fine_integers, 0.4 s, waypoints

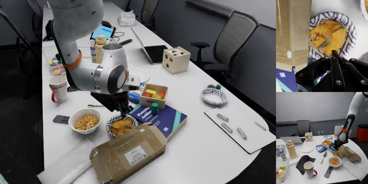R 543 41 86, 10 -2 -99, 16 99 -1, 1. Camera 100 -355 655, 65 47 -59, 60 -80 3
54272,4136,8582,2484,30281,-226,60

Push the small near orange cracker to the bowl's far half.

51803,3268,7033,2735,30738,-1817,47
